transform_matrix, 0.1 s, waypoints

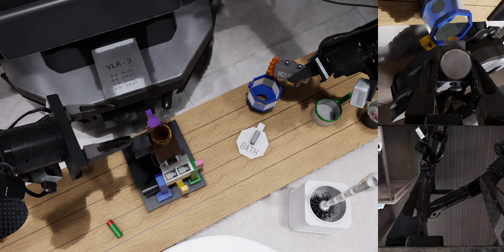R 223 -37 438, -11 92 -38, -99 -13 -1, 50. L 177 322 279, -21 -55 -81, 44 -79 42, 29. Camera 427 4 912, -33 12 -94, 34 94 0
right matrix: 0.061 -0.992 -0.112 0.223 -0.379 -0.127 0.917 -0.037 -0.924 -0.014 -0.383 0.438; gripper: 0.050
left matrix: 0.874 0.438 -0.211 0.177 0.266 -0.793 -0.548 0.322 -0.408 0.423 -0.809 0.279; gripper: 0.029

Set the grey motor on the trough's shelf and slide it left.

right matrix: 0.058 -0.992 -0.114 0.222 -0.381 -0.128 0.916 -0.037 -0.923 -0.010 -0.386 0.436
left matrix: 0.939 0.286 -0.190 0.180 0.135 -0.817 -0.560 0.297 -0.315 0.501 -0.806 0.295; gripper: 0.000
